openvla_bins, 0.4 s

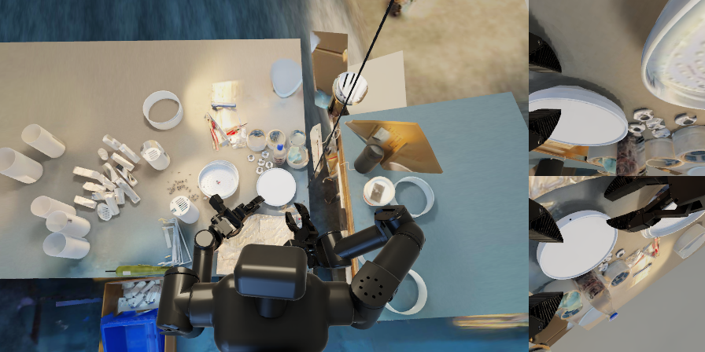R 117 138 1340, -34 -72 60, 51 -68 -53, 56. L -24 117 1429, 57 -33 75, 44 -65 -62, 42. Camera 1434, 0 -31 -95

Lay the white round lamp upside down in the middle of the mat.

128 128 128 128 128 128 137 139 118 135 128 128 128 102
